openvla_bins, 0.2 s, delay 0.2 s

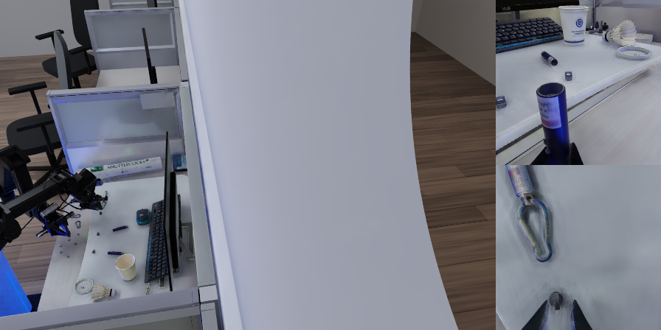R -649 190 1766, 26 53 81, 96 -8 -26, 16. L -739 280 1662, 81 41 -41, -58 49 -66, 12. Camera 1305, 0 -80 -60

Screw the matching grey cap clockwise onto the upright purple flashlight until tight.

128 130 130 128 128 128 44 128 128 128 128 128 128 0
